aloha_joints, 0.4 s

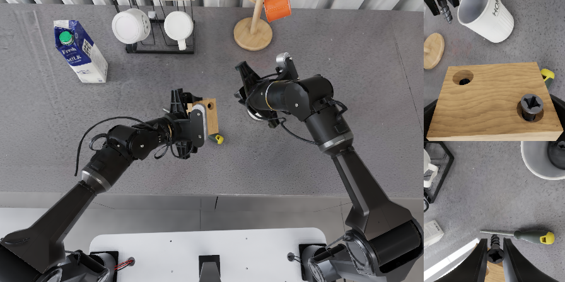R joints 23 97 -93 14 60 68, 383 -90 193, 43 40 -81, -62 -52 -59, 14. L joints -32 89 -69 -26 30 82, 345 21 151, 50 -56 -66, -83 -7 -56, 88. Camera 66 1 789, 33 -2 -94, -3 -100 1
[-0.565, 1.554, -1.208, -0.451, 0.524, 1.430, 0.88, 0.394, 1.686, -1.624, 0.252, 1.040, 1.190, 0.14]

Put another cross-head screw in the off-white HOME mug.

[-0.557, 1.548, -1.205, -0.415, 0.457, 1.427, 0.47, 0.312, 1.819, -1.731, 0.019, 1.121, 0.534, 0.10]
